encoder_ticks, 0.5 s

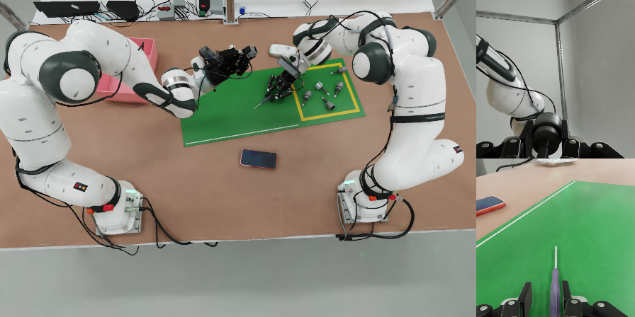R joints 16 52 0 -94 57 101 -146, 461 -166 23, -56 69 -45, 79 62 -3, 34. L joints -23 29 -18 -125 -139 84 78, 424 -46 366, 14 -83 54, -8 53 84, 32. Camera -174 26 1018, 31 -2 -95, -4 -100 1
2235,2634,2048,976,2694,3195,388,34,1781,2384,1838,628,463,3004,2934,32

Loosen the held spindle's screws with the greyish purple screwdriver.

2222,2659,2061,992,2713,3198,362,34,1781,2384,1838,628,463,3004,2934,0
